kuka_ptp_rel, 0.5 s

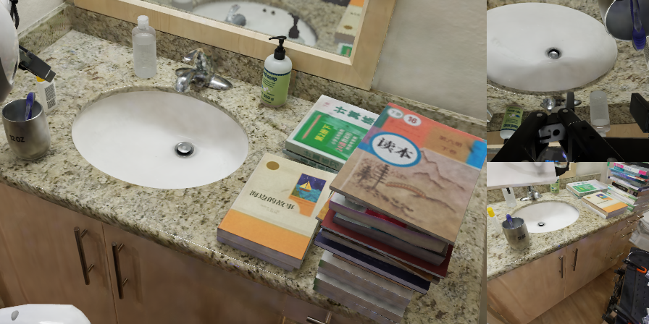R joints 8 1 3 -125 -49 141 85, -46 620 215, 38 45 -81, -76 65 0, 60. Camera 210 -266 813, 13 72 -68, 99 -10 8

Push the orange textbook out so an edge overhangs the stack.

PTP_REL {A1 -2.45, A2 -2.95, A3 -2.84, A4 -1.20, A5 3.80, A6 -0.49, A7 -5.20}
GRIP(59.9)
